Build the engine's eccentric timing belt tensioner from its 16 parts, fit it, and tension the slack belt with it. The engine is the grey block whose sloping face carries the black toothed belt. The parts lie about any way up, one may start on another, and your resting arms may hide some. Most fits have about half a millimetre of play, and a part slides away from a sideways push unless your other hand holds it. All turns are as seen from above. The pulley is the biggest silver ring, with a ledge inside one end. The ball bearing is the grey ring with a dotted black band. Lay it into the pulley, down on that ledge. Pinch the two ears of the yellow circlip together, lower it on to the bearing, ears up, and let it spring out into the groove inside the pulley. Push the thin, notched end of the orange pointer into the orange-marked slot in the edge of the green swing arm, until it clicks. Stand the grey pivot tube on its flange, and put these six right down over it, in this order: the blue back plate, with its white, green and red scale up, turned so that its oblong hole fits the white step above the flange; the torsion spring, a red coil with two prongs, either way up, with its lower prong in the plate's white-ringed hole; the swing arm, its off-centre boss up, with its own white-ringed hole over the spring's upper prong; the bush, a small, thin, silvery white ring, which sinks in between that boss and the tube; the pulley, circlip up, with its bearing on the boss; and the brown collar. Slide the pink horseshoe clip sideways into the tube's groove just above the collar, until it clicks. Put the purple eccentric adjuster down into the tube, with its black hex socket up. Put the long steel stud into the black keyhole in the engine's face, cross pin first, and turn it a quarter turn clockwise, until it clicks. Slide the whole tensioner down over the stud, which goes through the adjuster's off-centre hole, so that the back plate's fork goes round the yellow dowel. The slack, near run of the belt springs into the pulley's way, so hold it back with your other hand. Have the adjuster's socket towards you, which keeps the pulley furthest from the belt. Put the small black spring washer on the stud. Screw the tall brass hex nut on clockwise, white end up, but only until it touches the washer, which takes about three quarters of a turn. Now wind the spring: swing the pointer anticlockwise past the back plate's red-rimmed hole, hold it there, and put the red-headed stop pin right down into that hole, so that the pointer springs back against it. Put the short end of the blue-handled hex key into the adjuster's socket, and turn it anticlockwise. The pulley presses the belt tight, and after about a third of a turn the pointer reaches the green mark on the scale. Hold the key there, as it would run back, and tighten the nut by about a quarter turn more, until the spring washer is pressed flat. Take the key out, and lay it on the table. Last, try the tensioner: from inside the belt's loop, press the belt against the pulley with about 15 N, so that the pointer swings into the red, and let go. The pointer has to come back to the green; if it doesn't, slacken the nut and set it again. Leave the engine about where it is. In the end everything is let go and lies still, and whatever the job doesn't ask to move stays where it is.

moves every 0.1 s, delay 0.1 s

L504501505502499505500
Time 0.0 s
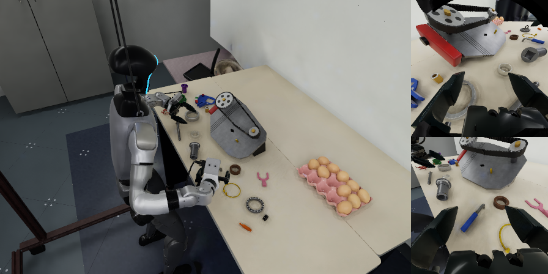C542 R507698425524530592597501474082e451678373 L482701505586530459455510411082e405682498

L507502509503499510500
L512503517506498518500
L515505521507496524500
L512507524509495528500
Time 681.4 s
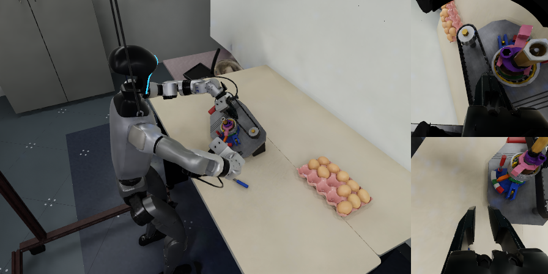C542 R516697439485565575571455554021e491644385 L532684481559572463423564503000e459660503

L503503503499500504500
L504501502498497504514
L505497500497495504508
L505496499495490505500
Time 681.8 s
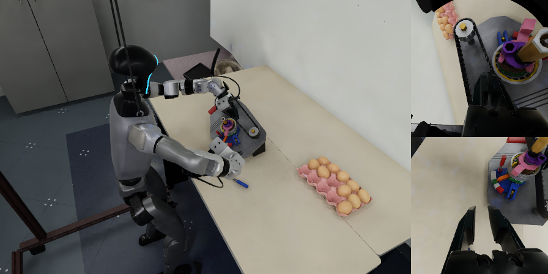C542 R516697439485565575571455554021e491644385 L533685483556575464420560502006e461659501

L504497498494487506500
L504497498494485507500
L505495497494485506500
L505495498494486506517
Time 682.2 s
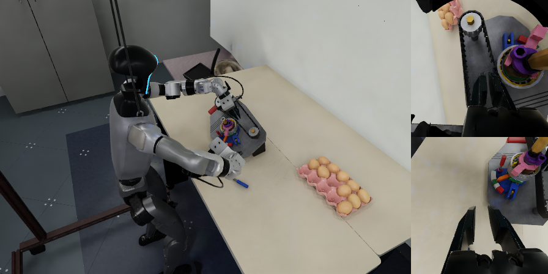C542 R516697439485565575571455554021e491644385 L534685483555577469417554486006e463658499

L505496499495486506517
L504497499495487506510
L503499500496488506500
L502499500497492503500
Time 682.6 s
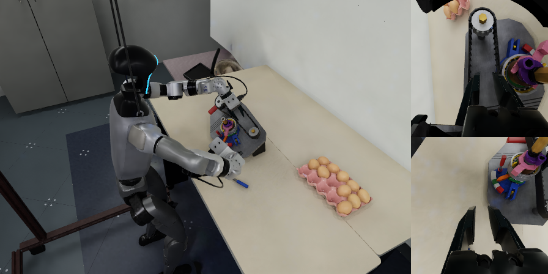C542 R516697439485565575571455554021e491644385 L536684483554580474417546469023e466656496

L501499500498497501500
L501498499
L501498499
hold
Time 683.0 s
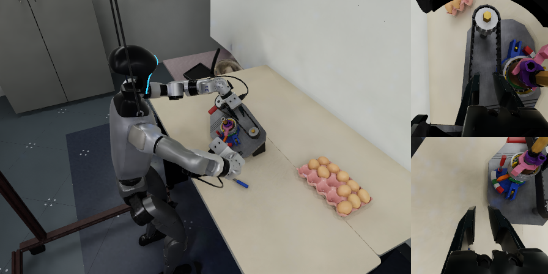C542 R516697439485565575571455554021e491644385 L536684483554580474417544466023e466656495

L501499498
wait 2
L501498499
L501498499
L501498499
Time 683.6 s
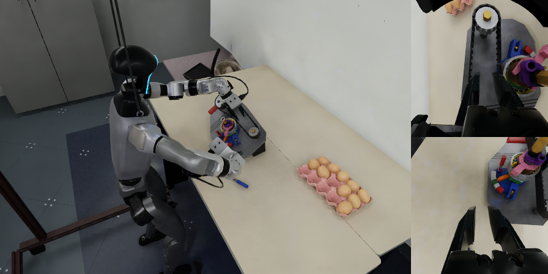C542 R516697439485565575571455554021e491644385 L536684483553581474417544465023e466656495

L501498498
L501498498
L501498498
L501498498
L501498498
L501498499
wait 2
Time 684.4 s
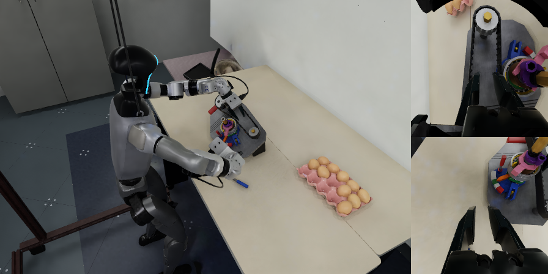C542 R516697439485565575571455554021e491644385 L536684483554580474417544466023e466656495

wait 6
L500500500500500500508
L500500500500500500508
L500500500500500500505
hold
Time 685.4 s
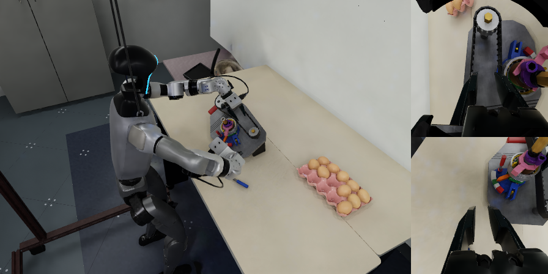C542 R516697439485565575571455554021e491644385 L536684483554580474417545466030e466655495

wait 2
L499500499500500500505
L499500500500500500505
L499500500500500500505
hold
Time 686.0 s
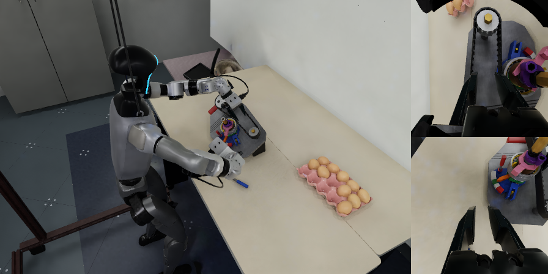C542 R516697439485565575571455554021e491644385 L536684482554580474417545465032e466655495

hold
L499502501
L499502500501500501507
L499502501500500501507
L499502501500499501507
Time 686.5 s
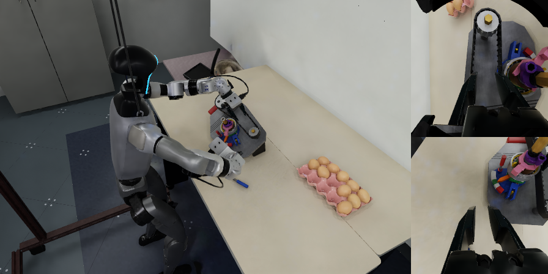C542 R516697439485565575571455554021e491644385 L536683482554580474417545466034e466655495

L500502501501499500506
L500502501501499500506
L500502501501500500506
L500502500500500500506
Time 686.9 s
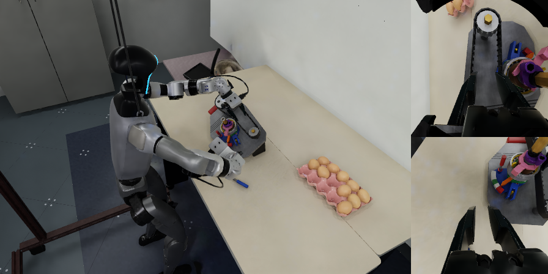C542 R516697439485565575571455554021e491644385 L536683482554580474417544465034e466655495

L500502500500500500506
L500502501501500500505
L500502501501500500505
L500502501501500500506
L500502501501500500506
L500502501500500500505
L500502500500500500505
L500502500500500500506
L500502500500500500506
L500502501500500500505
L500502500500500501505
L500502500500500500506
L500502501500499500507
L500502500500499500507
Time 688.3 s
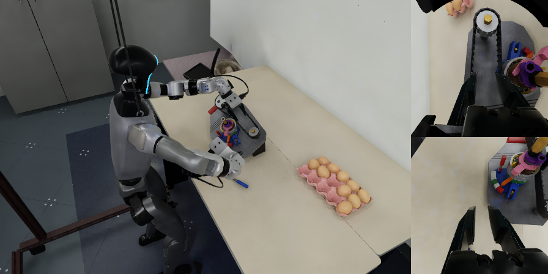C542 R516697439485565575571455554021e491644385 L536683482554580474417544466034e467655495

L500502501501499500507
L500502501500500500507
L500502500500500500507
L500502500500500500509
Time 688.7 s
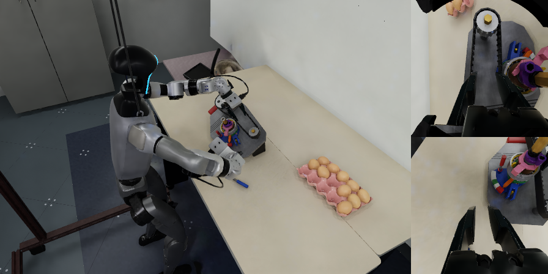C542 R516697439485565575571455554021e491644385 L536683482554580474417544465034e466655495

L500502501500500500509
L500502500500500500509
L500502501500499500508
L500502501500499500508
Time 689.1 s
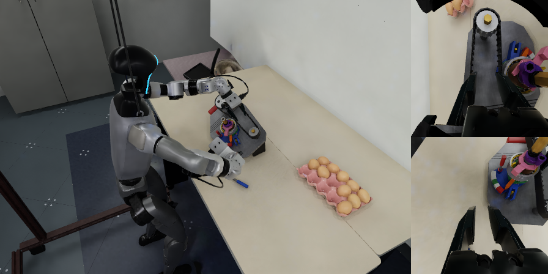C542 R516697439485565575571455554021e491644385 L536683482554580474417544466035e466655495

L500502501500500500508
L500502500500500500508
L500502501500500500508
L500501501500499500508
L500502501500499500508
L500502501500499500508
L500501501500500500508
L500502501500500500508
L500502501500500500508
L500502501500499500508
L500502501500499500508
L500502501500499500508
L500501500500500500508
L500502501500500500508
L500502501500499500508
L500502501500499500506
L500502501500499500506
L500502501500499500506
L500502501500500500506
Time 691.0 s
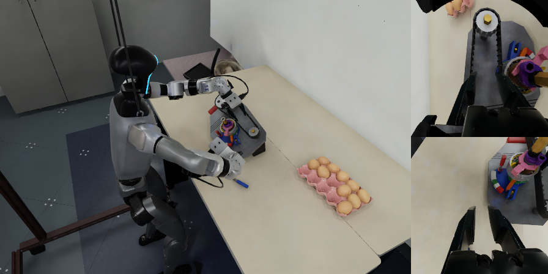C542 R516697439485565575571455554021e491644385 L536683482554580474417544466035e466655495

L500501500500500500506
L500501500500500500505
L500502501500500500505
L500501500500500500505
L500501500500500500505
L500502500500500500505
L500501501500500500505
L500501500500500500505
L500501500500500500505
L500502501500500500505
L500502500500500500505
L500501500500500500505
L500501501500500500505
L500502500500500500505
L500502500500500500505
L500501501500500500505
L500501500
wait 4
L500501500500500500496
hold
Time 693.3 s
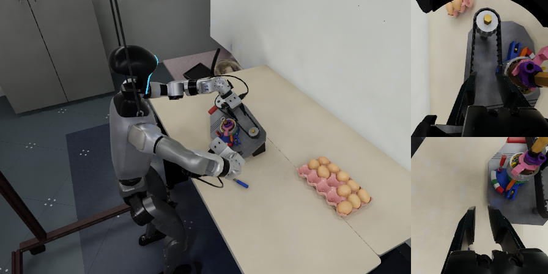C542 R516697439485565575571455554021e491644385 L536683482554580474417545466035e466655495

hold
hold
hold
hold
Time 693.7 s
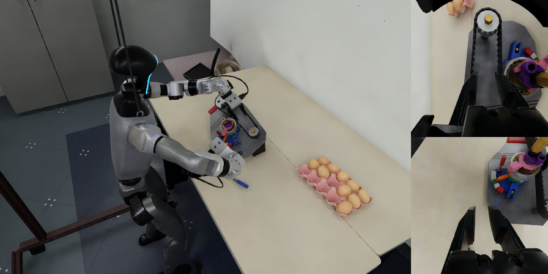C542 R516697439485565575571455554021e491644385 L536684482555580474418545465031e466656495

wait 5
L500501500500500501493
L500501500500500501493
hold
L502498500
L502498500
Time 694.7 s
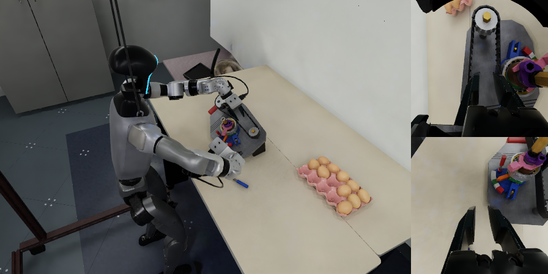C542 R516697439485565575571455554021e491644385 L536684482553581474417543465024e466656495

L501498500
L501498500501500499495
L501498500501500499495
L502497500
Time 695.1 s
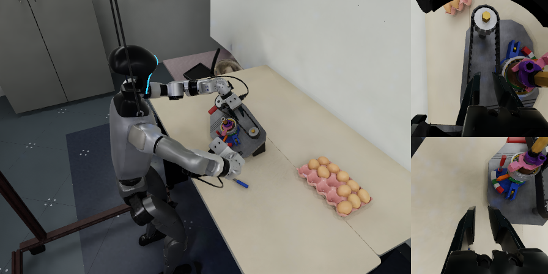C542 R516697439485565575571455554021e491644385 L535685482552581474416543465021e467656495

L502496500
L502496500
L502496500
L502496500
L502496500
L502496500
L502496501
L502497501
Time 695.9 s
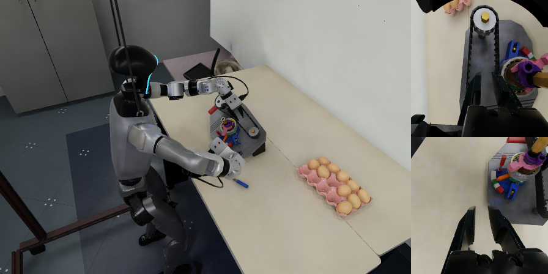C542 R516697439485565575571455554021e491644385 L535685482552581474416543465020e467656495

L502497501
L502497501
L502498501
L502498501
L502498501
L502498501
L502498501
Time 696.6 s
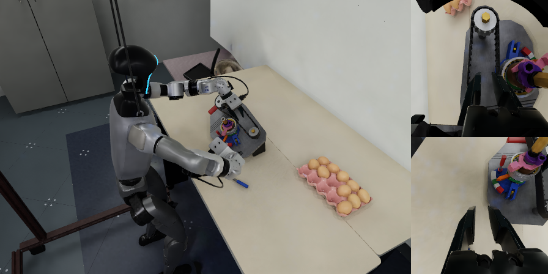C542 R516697439485565575571455554021e491644385 L536685482553581474417543466020e467656495

L501498501
L501498500
L501498500
L501498500
L501498500
L501498500500500499508
L501498500500500499508
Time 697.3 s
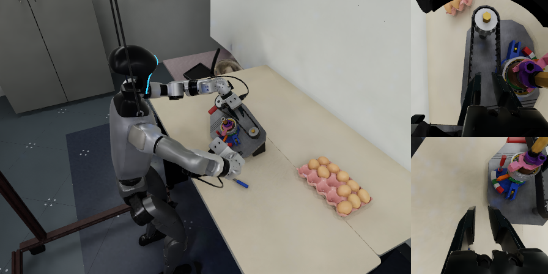C542 R516697439485565575571455554021e491644385 L536684482553581474417543465021e467655495

L500499500500500499505
hold
hold
L500501502
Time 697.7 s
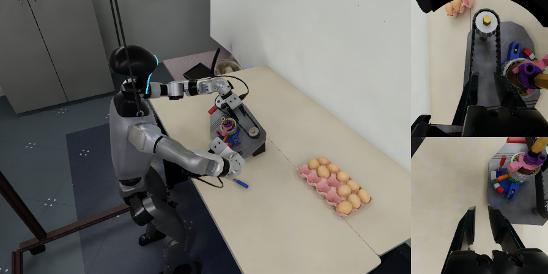C542 R516697439485565575571455554021e491644385 L536684482554580474417545466027e467655495

L500501502499499500506
L500501502499499500506
hold
L498502501
